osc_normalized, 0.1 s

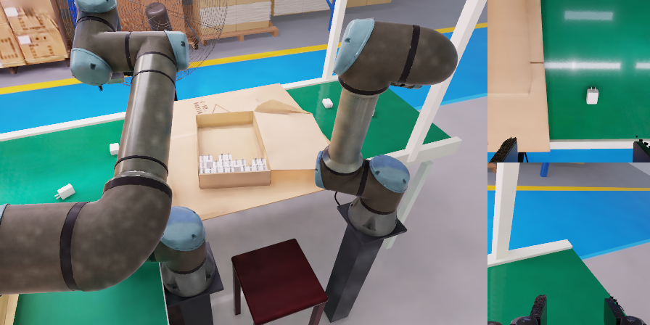R 502 -544 318, 61 -57 -55, -52 -81 27, 48. L 373 377 417, 47 2 -88, -1 100 2, 88. Camera -547 330 906, 70 -24 -67, -32 -95 1

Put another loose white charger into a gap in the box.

[-0.038, -0.037, 0.021, -0.010, -0.022, -0.021, -0.10, 0.000, 0.000, 0.000, 0.000, 0.000, 0.000, -1.00]
